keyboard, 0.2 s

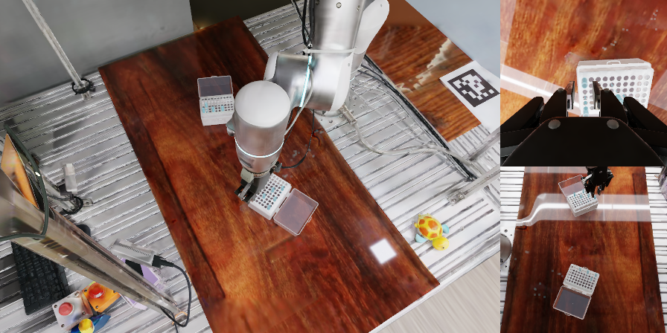R 32 903 368, 0 100 0, 61 0 79, 23. Camera 1001, 2 89 45, 100 -2 0

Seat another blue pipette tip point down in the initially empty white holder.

> d1 f9 w2 x1
